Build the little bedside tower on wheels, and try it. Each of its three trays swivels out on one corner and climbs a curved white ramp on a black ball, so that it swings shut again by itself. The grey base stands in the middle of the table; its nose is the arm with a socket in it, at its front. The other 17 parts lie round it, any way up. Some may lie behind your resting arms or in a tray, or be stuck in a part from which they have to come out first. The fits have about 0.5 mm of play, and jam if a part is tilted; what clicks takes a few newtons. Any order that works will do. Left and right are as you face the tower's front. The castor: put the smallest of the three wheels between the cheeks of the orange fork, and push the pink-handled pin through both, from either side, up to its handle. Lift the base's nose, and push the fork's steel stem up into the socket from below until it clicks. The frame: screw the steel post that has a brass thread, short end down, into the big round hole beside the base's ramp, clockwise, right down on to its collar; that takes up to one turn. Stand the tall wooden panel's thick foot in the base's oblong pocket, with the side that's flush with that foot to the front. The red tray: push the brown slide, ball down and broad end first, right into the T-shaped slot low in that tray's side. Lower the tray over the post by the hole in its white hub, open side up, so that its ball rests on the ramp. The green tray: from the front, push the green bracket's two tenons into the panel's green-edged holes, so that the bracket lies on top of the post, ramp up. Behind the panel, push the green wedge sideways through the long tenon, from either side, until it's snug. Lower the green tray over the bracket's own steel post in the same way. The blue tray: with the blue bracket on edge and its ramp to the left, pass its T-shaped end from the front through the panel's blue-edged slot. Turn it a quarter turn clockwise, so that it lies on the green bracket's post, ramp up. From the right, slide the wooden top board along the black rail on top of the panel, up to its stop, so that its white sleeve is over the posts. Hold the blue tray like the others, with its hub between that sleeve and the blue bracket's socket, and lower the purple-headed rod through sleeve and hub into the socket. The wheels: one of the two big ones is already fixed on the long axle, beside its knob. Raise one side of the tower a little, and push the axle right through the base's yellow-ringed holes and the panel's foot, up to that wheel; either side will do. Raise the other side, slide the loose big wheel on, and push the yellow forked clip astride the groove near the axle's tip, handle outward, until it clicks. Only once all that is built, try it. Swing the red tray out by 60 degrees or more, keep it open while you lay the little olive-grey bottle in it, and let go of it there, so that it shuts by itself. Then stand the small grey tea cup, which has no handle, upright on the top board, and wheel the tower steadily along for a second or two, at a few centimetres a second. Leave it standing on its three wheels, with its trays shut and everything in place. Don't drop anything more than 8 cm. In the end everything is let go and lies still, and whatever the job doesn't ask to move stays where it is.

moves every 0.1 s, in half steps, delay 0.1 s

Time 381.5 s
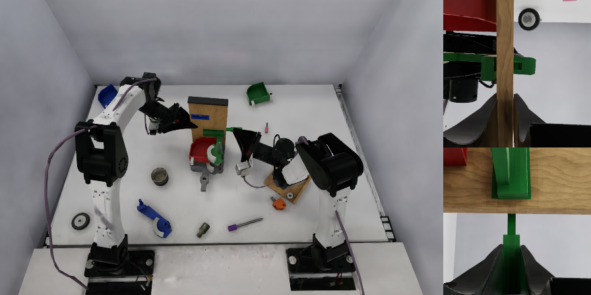C558 R511681381409497541502400496012 L480678383571570492508502600010

R448496472502492499490 L527484492501506489491
R446494474501490494490 L527484492501506489491
R446494474501486494490 L528484491501506489491
R446492477501482494490 L528484491501506489491
R446496477500480497490 L530484489501506489491
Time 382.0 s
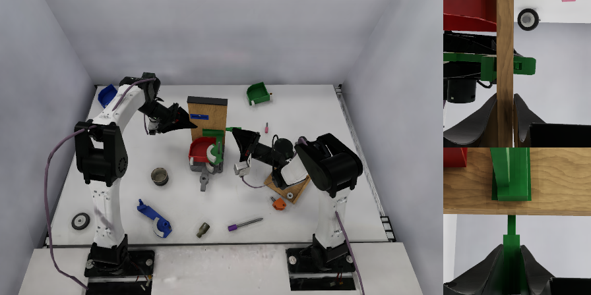C558 R511681382410497543501400496012 L480678383571570493508503600010

R447498478501478502490 L531484491501506489491
R446498477501482502490 L531484491501506489491
R446498474501484502490 L531484491501506489491
R451498477501488502490 L527486492500506490491
R455498482501490502490 L521488494501504492491
R460500485498492501490 L516492495501504494491
R464500490498494501490 L510494497502502496491
R464500490 L510494497
R469500494498498501490 L506496498500502497491
R473500498498500501490 L506500498500502500491
R475500497 L504500499
R475500497 L504500499
R473500498 L506500498
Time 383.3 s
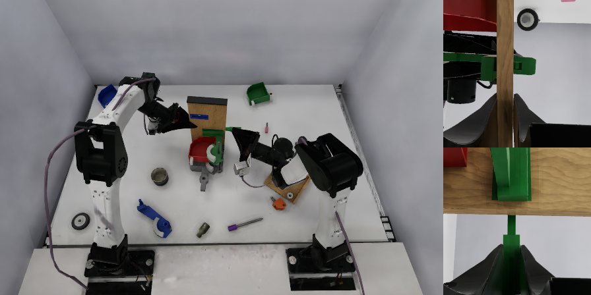C558 R510681382409497542501400496012 L479678383571570493507503600010

R473500498 L506500498
R475500497 L506500498
R475500497 L506500498
R475502497 L506500498
R473500498 L506500498
R475500497 L506500498
R475500497 L506500498
R475500497 L506500498
R473500498 L506500498
R473500498 L506500498
R475500497 L506500498
R482502496500494503490 L506498498
R489502496500490503490 L506496498500502497491
R484500492500490500490 L509494498
R479498489500488497490 L513494497
R473498488499484496490 L515492496501504494491
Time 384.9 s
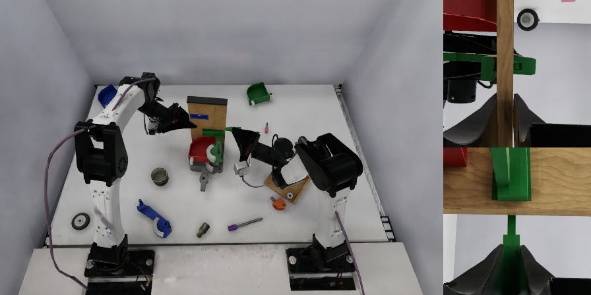C558 R510681382409497542502400496012 L479678383571570493507503600010

R470498488501480494490 L519490495499504493491
R466498486502478499490 L521488494501504492491
R462500484500476503490 L525486493501504492491
R460502478501480504490 L527484492501506489491
R455502475501482507490 L527484492501506489491
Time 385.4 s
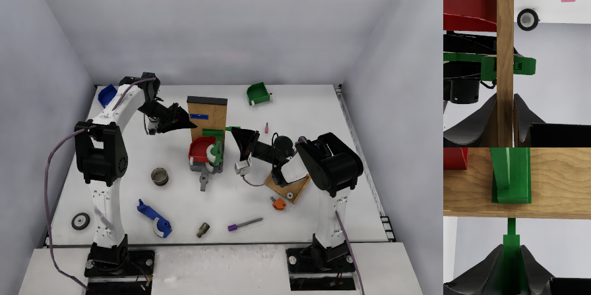C558 R510681382408497539501400496012 L479678383571570493507503600010

R453500473501486504490 L525484493501504489491
R451500473500490503490 L525484493501504489491
R449496471500490497490 L525484493501504489491
R448494472501490494490 L525484493501506489491
R449494474501486494490 L527484492501506489491
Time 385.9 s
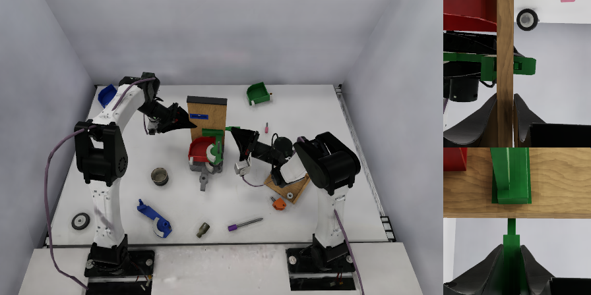C558 R509682382408496539503400496012 L479678383571570493507503600010

R447494475499482493490 L527484492501506489491
R449496477500480497490 L528484493501506489491
R449498477500478500490 L528484493501506489491
R449498474501480502490 L529484492501506489491
R448498472501484502490 L529484492501506489491
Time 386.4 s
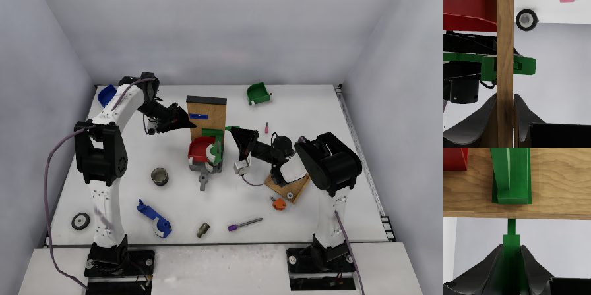C558 R509681382408497539501400496012 L479678384571570493507503600010

R453498476501486502490 L525486493500504490491
R458498482501490502490 L519490495501504492491
R463500486500492503490 L515492496501502494491
R466500489500494503490 L510494497
R466500489500494503490 L510494497
R471500492501496502490 L508498497500502497491
R475500497500498503490 L504500499500502500491
R475502497 L504500499
R475500497 L504500499
R475500497 L506500498
R475500497 L505500496
R475502497 L505500496
R475500497 L505500496
R475500497 L505500496
R475500497 L505500496
R475500497 L505500496
R475500497 L506500498
R475500497 L505500496
R475500497 L505500496
R475500497 L506500498
R475500497 L506500498
R482502494 L506498498
R489502493 L506496498500502497491
R484500490502498499490 L509494498
R479498486502496496490 L513494497
R476498486502490496490 L515492496501504494491
R472498484502486496490 L519490495499504493491
R468500482500484500490 L521488494501504492491
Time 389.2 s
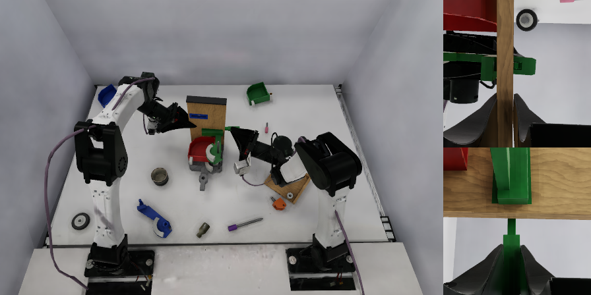C558 R509681382408497539501400496012 L479678384571570493507503600010

R464500480500480503490 L525486493501504492491
R459502477501482504490 L527486492500506490491
R453502473501482507490 L529484492501506489491
R452500472501486504490 L525484493501504489491
R451498470501488502490 L525484493501504489491
R449496471500488497490 L525484493501504489491
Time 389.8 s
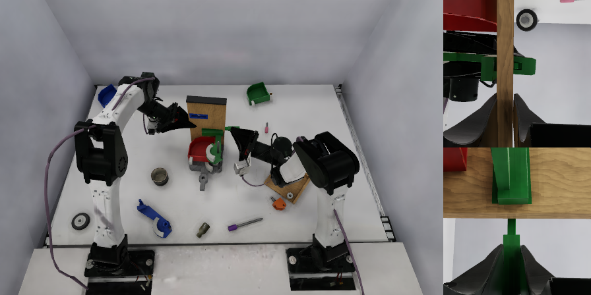C558 R509682382408496539503400496012 L479678384571570493507503600010

R448494472501488494490 L525484493501504489491
R448494472499484493490 L525484493501504489491
R447494475499482493490 L525484493501504489491
R447496475500480497490 L527484492501506489491
R449498477500478500490 L527484492501506489491
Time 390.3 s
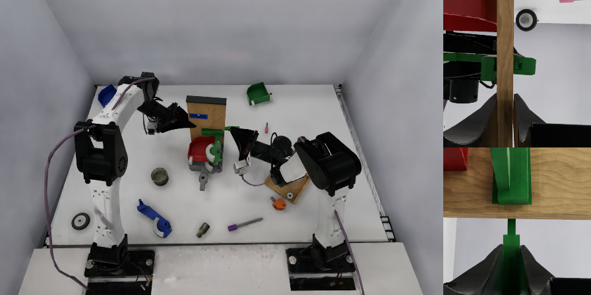C558 R509681383408497539501400496012 L479678384571570493507503600010

R449498474501480502490 L527484492501506489491
R448498472501484502490 L527484492501506489491
R453498476501486502490 L523486494500504490491
R458498482501490502490 L518490496501504492491
R457498481501490502490 L519490495501504492491
R462500484501492502490 L513492497501502494491
R466500489501494502490 L509494498
R466500489501494502490 L510494497500502497491
R469500494501496502490 L508498497
R475500497500500500490 L502500499500500500491
R475500497
R475500497
R475500497
R475500497
R475500497
R475500497
R475500497
R475500497
R475500497
R475500497
R475500497
R475500497
R475500497
R475500497
R482502496 L502502499
R489500499 L502504499
R496502498 L500506500
R502502499 L500508500
L500508500
R500502497500506500490 L500508500
R499502496500512500490 L500508500
R498500494500514500490 L500508500
R498500494500516497490 L500508500
R498500494500516497490 L500508500
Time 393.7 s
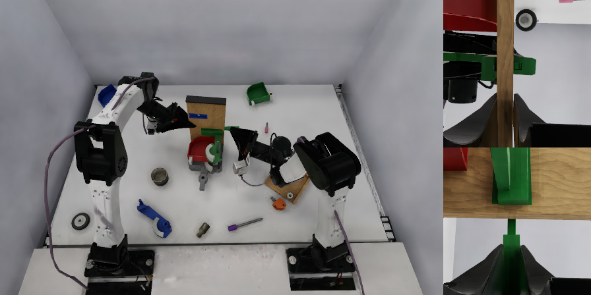C558 R509681383409497541501400496012 L479678384571570493507503600010

R498500494499514498490 L500508500
R497502492498516501490 L500508500
R498502491500518503490 L500508500
R497502490500522503490 L500508500
R497500490500524503490 L500508500
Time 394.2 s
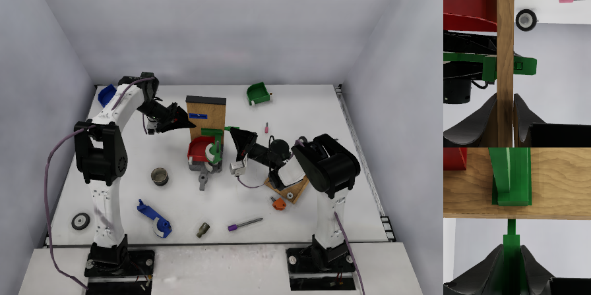C558 R509681382412497547501400496012 L479678384571570493507503600010

R497500490500524500490 L500508500
R496500488498522497490 L500508500
R495500491498516497490 L500508500
R496500495499510498490 L500508500
R498500497502506499490 L501508502
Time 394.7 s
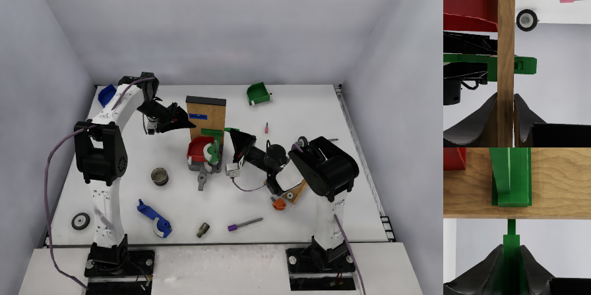C558 R509682381416497555501400497011 L479678384571570493507503600011

R498500497502506499490 L501508502
R496500495502506499490 L501508502
R496500495502506499490 L501508502
R496500495502506499490 L501508502
R498500497502506499490 L501506502
R498500497502506499490 L501506502
R496500495502506499490 L501506502
R498500497502506499490 L501506502
R498500497502506499490 L501506502
R498500497502506499490 L501506502
R498500497502506499490 L501506502
R498500497502506499490 L501506502
R496500495502506499490 L501506502
R496500495502506499490 L501506502
R495500497500502500490 L500506500
R495502497500498500490 L500504500
R492500496
R490500497500496497490
R489500499500492497490
R488500497500488497490
R483500495502486499490 L504502499
R478500492501484502490 L506500498500502497490
R474498490502484503490 L510498497
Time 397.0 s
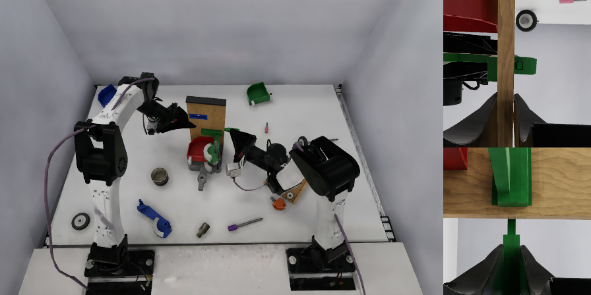C558 R509682381415498553501400497012 L479678384571570493507503600011

R469498486502484503490 L512496496
R465496484501484502490 L513494494501504494490
R461496483503482500490 L518492494501504494490
R457496481502478499490 L519492492501506492490
R453494479502474496490 L524490491501506492490
R451494477503472498490 L525488490500506490490
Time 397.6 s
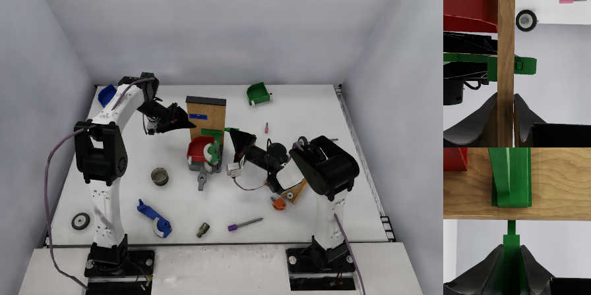C558 R508682381415497552501400497012 L479678384571570493507503600011

R449494474502470499490 L527488489500506490490
R452496474503472500490 L525488490500506490490
R453496473502474503490 L524488491500506490490
R453496473502478503490 L524488491500506490490
R452496472502480503490 L524488491500506490490
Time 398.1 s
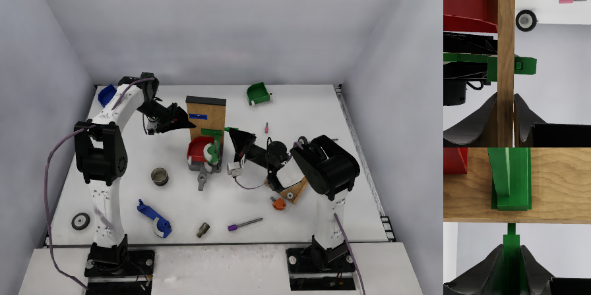C558 R508682382413498549501400497012 L478678384571570493507503600011

R455496472503482500490 L525488490500506490490
R455494472503482500490 L524488491500506490490
R455494472503480500490 L524488491500506490490
R455496472503478500490 L524488491500506490490
R459496477503482500490 L519490492501506492490
R464496480503484500490 L515492496501504494490
R468498485503486500490 L510494497
R473498488503488500490 L506496498500502497490
R475498491501492502490 L503500500
R481498495500494500490 L500502500501502502490
R481498495500494500490
R481498495500494500490
R481498495500494500490
R481498495500494500490
R481500495500494500490
R481500495500494500490
R481500495500494500490
R479498493500494500490
R481498495500494500490
R481498495500494500490
R481498495500494500490
R481498495500494500490
R481498495500494500490
R488500497500496500490
R497500500500498500490 L500504500500500500490
R496500501
R493500501500496497490
R493500501500492497490
R490500500500490497490
R486500498500486500490 L504502499
R482500496501486502490 L506500498500502497490
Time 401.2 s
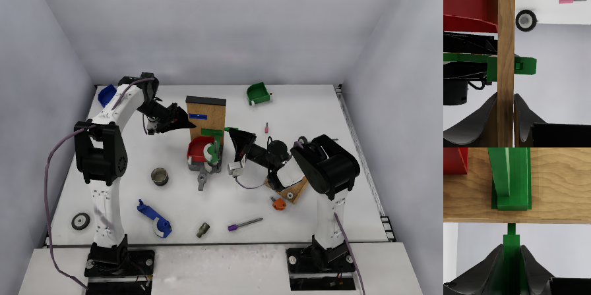C558 R508682382412498548501400497012 L478678384571570493507503600011

R479500493501488502490 L510498497
R475500491502488503490 L512498496
R473500488501488502490 L516496495501504494490
R469498486500486500490 L518494494499504493490
R466498483502484499490 L522492493499504493490
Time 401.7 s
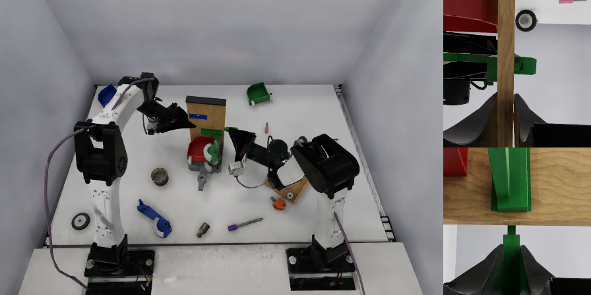C558 R507682382411497546501400497012 L478678384571570493507503600011

R464498483500480497490 L524492491501506492490
R462498481500478497490 L525490490500506490490
R461498477502476499490 L525488490500506490490
R463498479501476502490 L525488490500506490490
R464498477502478503490 L525488490500506490490
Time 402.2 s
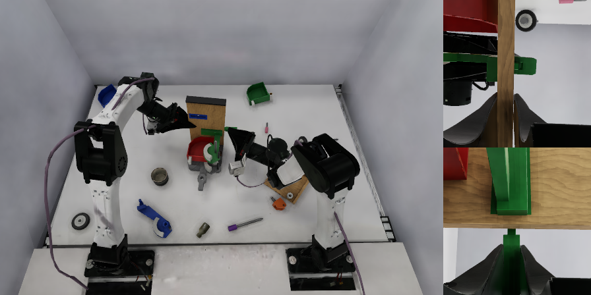C558 R507682382410498544501400497012 L478678384571570493507503600011

R464498477502482503490 L525488490500506490490
R464498477502484503490 L525488490500506490490
R466498476501486502490 L525488490500506490490
R466496476502486499490 L525488490500506490490
R466498476502486499490 L525488490500506490490
R466498476502484499490 L525488490500506490490
R470498481502486499490 L521490494500504490490
R475500484500488500490 L516494495499504493490
R479500489500492500490 L510496497501502494490
R483500491500494500490 L504498499500502497490
R486500496 L503502500500500500490
R492502499500498500490 L500504500
R492502499
R490502500
R492502499
R490502500
R490502500
R490502497
R492502499
R492502499
R490502500
R490502500
R490502500
R492502499
R492502499
R492502499
R494502499
R498500501500500500490
hold
R497500500500500497490
R497500500500498497490
R496502501500496497490
R493500498500494500490 L504502499
R489500496501492502490 L506500498
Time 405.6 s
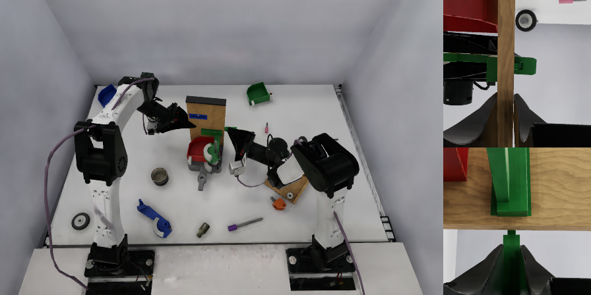C558 R506682382409497542501400497012 L478678384571570493507503600011

R487500493501492502490 L510500497500502497490
R483500491501492502490 L513498494
R479500489501492502490 L515496493501504494490
R477498487500490500490 L519494492499504493490
R473498485502488499490 L521492491499504493490
R472498484500486497490 L525492490500506490490
R470496481502482499490 L525490490500506490490
R468498479502480499490 L527488489499506488490
R468498479502480499490 L527488489499506488490
R467498478503482500490 L527488489499506488490
R471498482503486500490 L521490491500504490490
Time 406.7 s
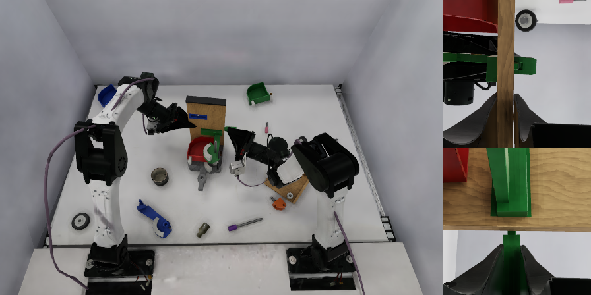C558 R506682382409498541501400497012 L478678384571570493507503600011

R477498487503490500490 L516494495499504493490
R481500489500492500490 L512496496501502494490
R485500494500494500490 L506498498500502497490
R485500494500494500490 L506498498
R489500499500496500490 L504502499499500498490
R493502501500498500490 L500504500500500500490
R493502501
R493502501
R493500501
R493500501
R493502501
R493502501
R493500501
R493500501
R493500501
R493502501
R493502501
R493502501
R493500501
R493502501
R496500501 L500504500500500500530
R500500500500500500490 L500504500500500500530
R500502500500500500518 L502502499503502500526
R503500508500506500518 L500502487503508500500
R506500511500508500516 L500502484503510500500
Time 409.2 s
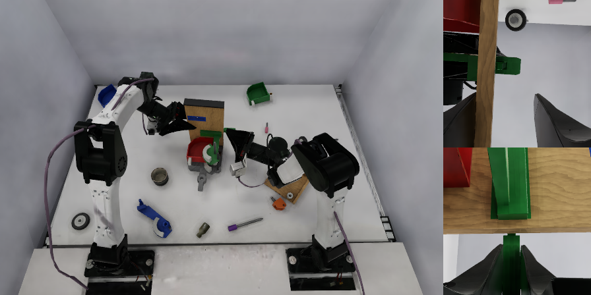C558 R504681379406498535502400497020 L479678386571570496502504600040

R524504534497522500500 L500502477501512502500
R527504537497524500500 L499502476500512503500
R527504537497524500500 L500504477500512503500
R527504537497524500500 L500504477500512503500
R528506539497526500500 L499502476501512502500
R528504539497526500500 L500502477501512502500
R528504539497526500500 L500504477500512503500
R528504539497526500500 L500502477501512502500
R528504539497526500500 L499502476501512502500
R528504539497526500500 L499502476500512503500
R528504539497526500500 L500504477500512503500
R527504537497524500500 L499504476500512503500
R525504539497524500500 L499504476501512502500
R526504536497524500500 L499502476501512502500
R526504536497524500500 L499502476501512502500
R526504536497524500500 L499502476500512503500
R526504536496524501500 L499502476500512503500
R526504536496524501500 L499502476500512503500
R523504533496522501500 L499502476500512503500
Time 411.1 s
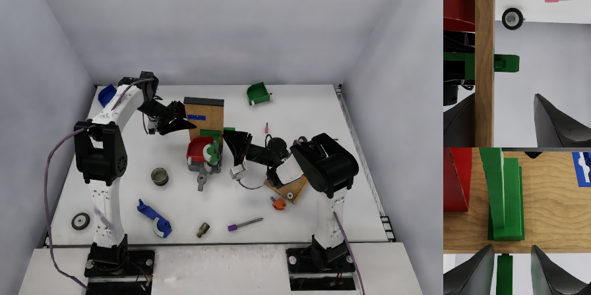C558 R503681377405497531502400496028 L479678387572570497501503600040

R522504531497520500500 L499502476500512503500
R522504531497520500500 L499502476500512503500
R522504531497520500500 L500502477500510503500
R521504529496520501500 L500502480500510503500
R521504529496520501500 L499502483500508503500
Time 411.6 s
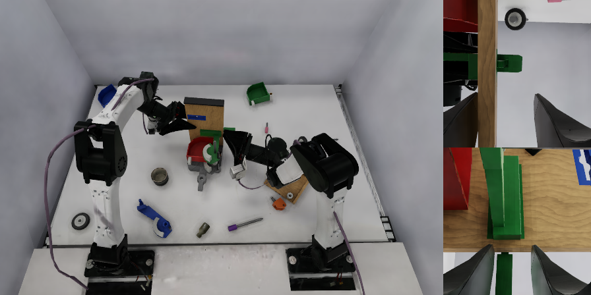C558 R503681378405497532502400496028 L479678386572570496503503600040

R521504529496520501500 L499502483500508503500
R521504529496520501500 L500502484500508503500
R521504529496520501500 L500502484500508503500
R518504526496518501500 L500502484500506503500
R515504522497514500500 L499502486500506503500
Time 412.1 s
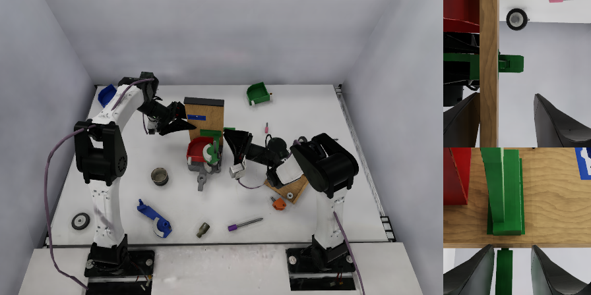C558 R503681379406497534501400496028 L479678386572570496503503600040

R510504515497510500500 L499502486500506503500
R507502509498506501500 L500502484498506501500
R505500506 L500502484498506501500
R504500505 L499502483498506501500
R504500505 L499502483498506501500
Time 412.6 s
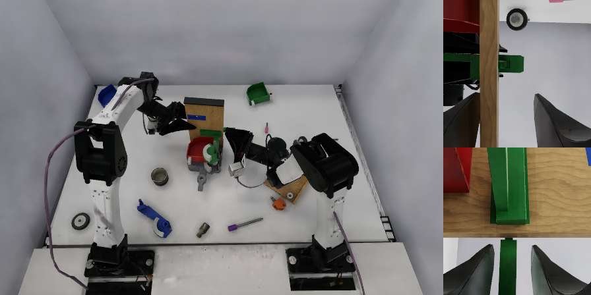C558 R505682381408498539501400497028 L479678386572570496503503600040

R502500503 L499502483498506501500
R502500503 L499502483498506501500
R502500503 L499502483498506501500
R502500503 L499502486498506501500
R502500503 L500500487
R502500503 L501498492
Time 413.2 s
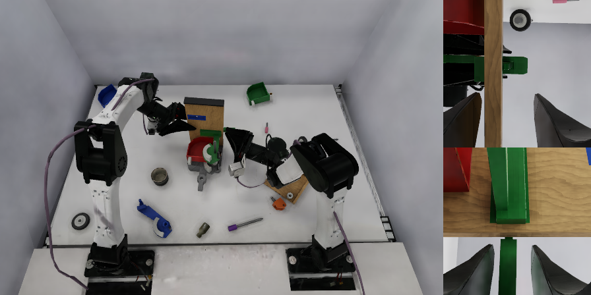C558 R505682381408498539501400497028 L478679385571570494505503600040

L501498494
L502498496
hold
hold
hold
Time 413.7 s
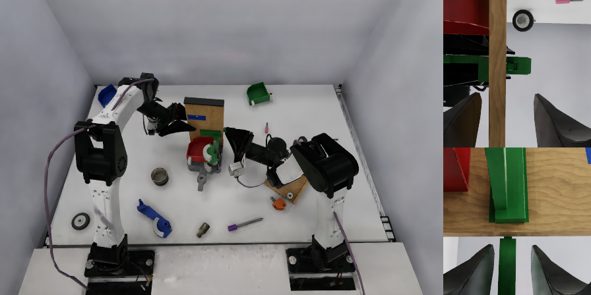C558 R505682381408498539502400497028 L478679385571570494506503600040

hold
hold
hold
hold
hold
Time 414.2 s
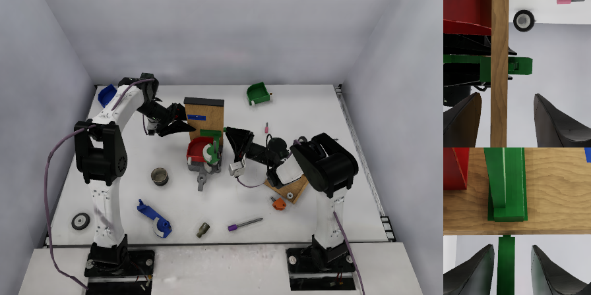C558 R505682381408497539502400497028 L478679384571570493506503600040

hold
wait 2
R515488490503498500500 L489488506
R531476478506496501500 L479478509501502502500
R552478472503496500500 L459458509
R562476466500498503500 L440446511
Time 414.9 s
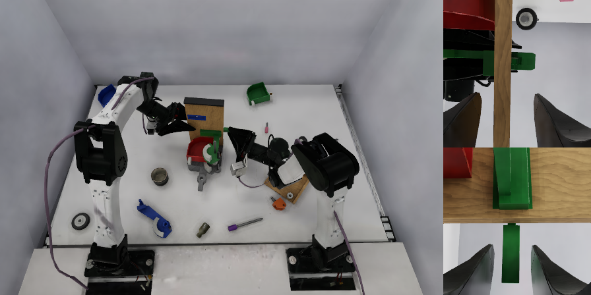C558 R508683381409498541501400498028 L478676384571570493508503600040

R542466469504496505500 L441464506
R526458497496504511500 L459484499494498502500
R514452524487512516500 L481504492491500502500
R519454536476520521500 L495510491493500501500
R524454547470526524500 L498508494
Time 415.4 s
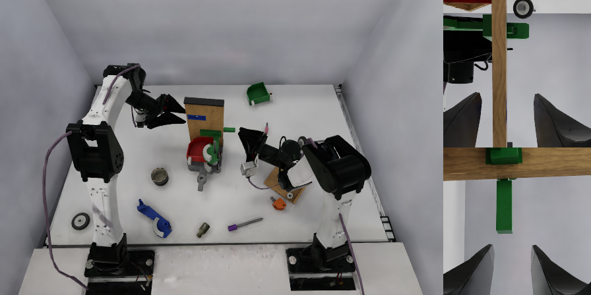C558 R517680381411497546505400503028 L471669385571570494507502600040

R530466545464530526500 L498508497
R533480542460532527500 L499506498
R534490537457532529500
R532492534458532531500
R535492531459532532500
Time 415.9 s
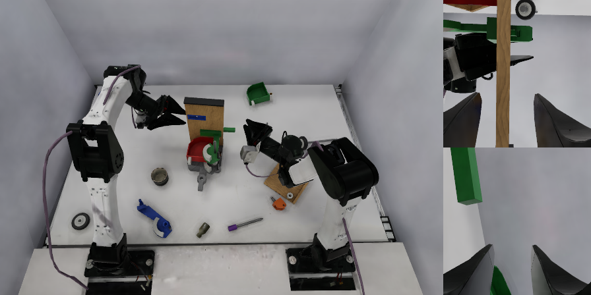C558 R522678388422497562521405522028 L471670385571570493507503600040

R536488530463532534500
R539478530467534536500
R535470528470532536500
R534464530473532537500
R529464530476530537500
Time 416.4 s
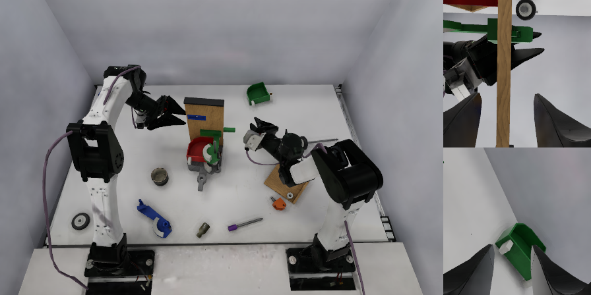C558 R529680393436500577544418536028 L471670385571570493507503600040

R526472533476530537500
R523484535474530538500
R519500544470530539500
R517512553467530539500
R511534560464530538500
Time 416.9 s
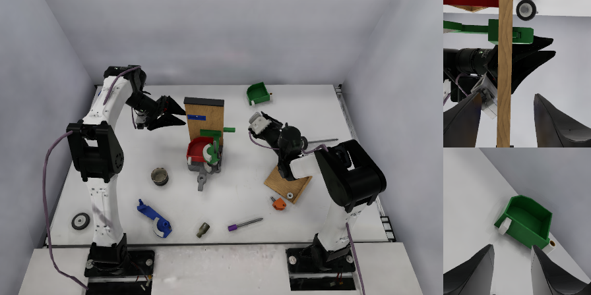C558 R535679400453501588567435537028 L471670385571570492507504600040

R507562561460528537500
R505582558459528535500
R506584556460528534500
R505576555463530534500
R504570553468530533500
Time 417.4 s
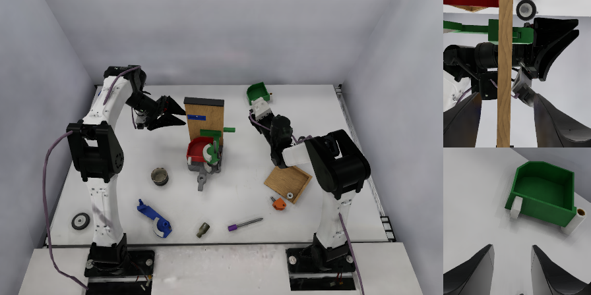C558 R537690412468513594585459534028 L471670385571570492507504600040

R502546534477524526500
R501542530480520520500
R500536528484518518500
R497530535488516517500
R494526528490512513500
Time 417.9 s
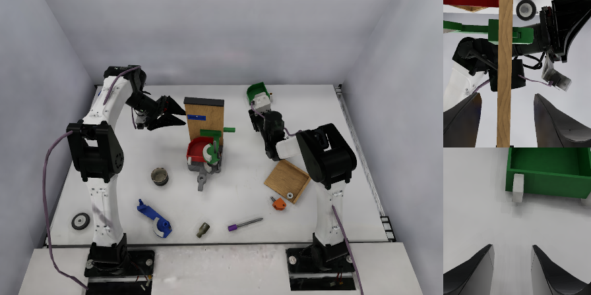C558 R538700419480522596594476525028 L471670385571570492507504600040

R493518523492508509500
R492508522495504504500
R490500526
R490498523
R492502522
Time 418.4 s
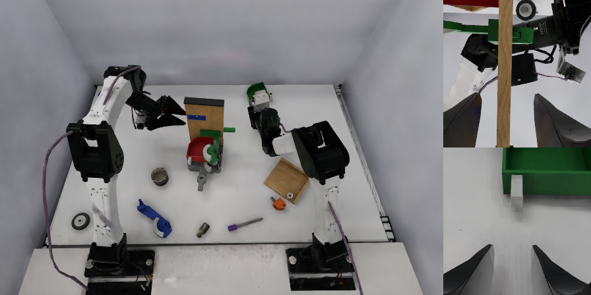C558 R538704424484524596596481521028 L471670385571570492507504600040

R493502521
R493502521
R495500517
R496498511
R498494507
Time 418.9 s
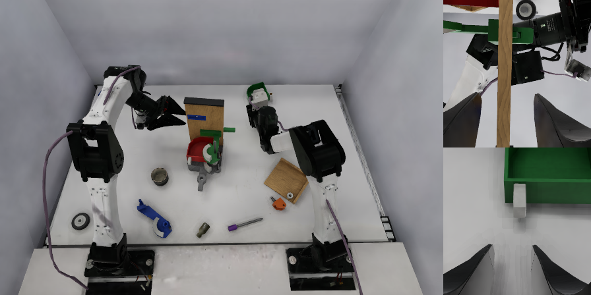C558 R537706426484525596596481521028 L471670385571570492507504600040

R498492507
R498492507
R498492507
R498492507
R495492507
R497492505
R497496502
hold
